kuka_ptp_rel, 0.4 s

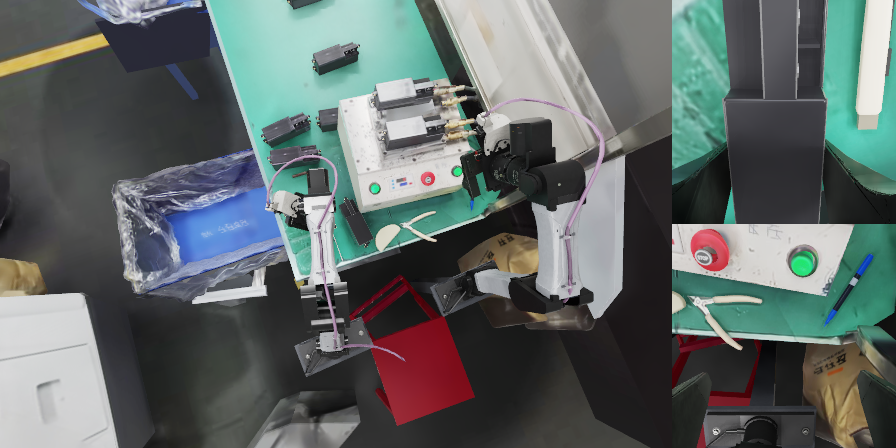R joints -10 84 110 -87 -4 -10, 270 -269 312, 48 0 -88, 3 -100 2, 87. L joints -18 113 88 -60 -22 -72, 374 147 75, 20 33 -92, 83 -56 -2, 50. Camera 172 147 1117, 15 -6 -99, -39 -92 0

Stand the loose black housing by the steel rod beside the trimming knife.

L: PTP_REL {A1 -1.01, A2 6.23, A3 7.79, A4 -9.31, A5 -0.22, A6 -18.14}
L: GRIP(8.1)
